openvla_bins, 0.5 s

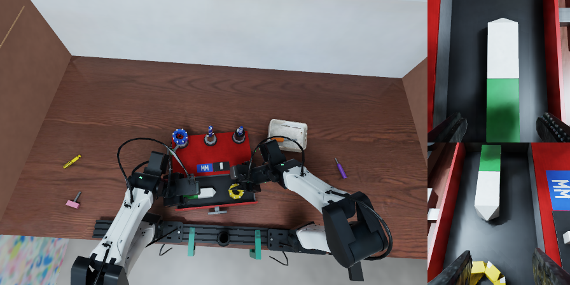R 68 143 851, -81 30 51, -11 -92 38, 44. L -95 175 843, 51 28 81, 10 92 -38, 47. Camera 931, 1 -38 -92

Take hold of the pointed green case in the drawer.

106 123 112 129 127 129 114 128 137 140 125 128 128 125
